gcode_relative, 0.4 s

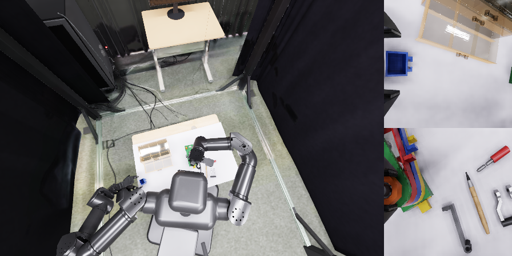R 287 -18 121, 3 8 -100, -97 26 0, 35. L 97 366 89, 33 -51 -80, -84 -54 0, 71. Camera 66 -6 1294, 38 2 -92, 8 -100 2

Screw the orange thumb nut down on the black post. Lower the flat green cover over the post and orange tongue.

T1 G91 G1 X1.0 Y-0.7 Z-0.7 A0.1 B0.0 C-15.6 S0.0
T2 G91 G1 X0.0 Y0.0 Z0.0 A0.0 B0.0 C0.0 S70.7
